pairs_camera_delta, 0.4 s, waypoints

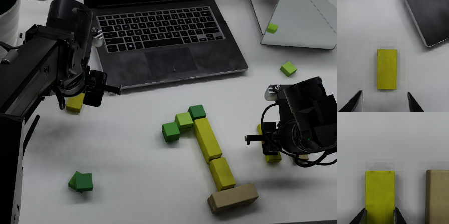R 205 59 846, -22 14 97, 97 0 22, 27. L -171 -38 769, -11 15 98, 97 21 8, 44. Camera 708, 19 -54 -82

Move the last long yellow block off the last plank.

R: position x=-1 y=+1 z=+3 rotation rx=+0.0 ry=-0.1 rz=+0.6 grip=+15 | L: position x=+0 y=+0 z=+0 rotation rx=+0.0 ry=-0.1 rz=+0.0 grip=-1
